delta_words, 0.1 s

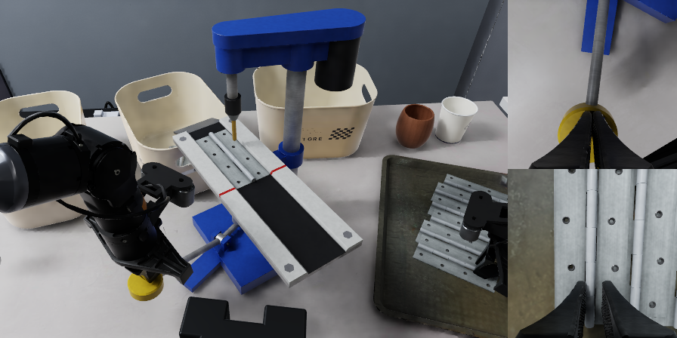R 372 578 392, -18 97 17, 52 -5 85, 13. L -143 490 327, 7 99 10, 84 0 -55, 0. Camera 597, 0 68 74, 100 0 0

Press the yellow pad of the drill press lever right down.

R right 1 up 1 near 1 tipnear 1 close 13 L left 7 down 34 near 7 tipaway 0
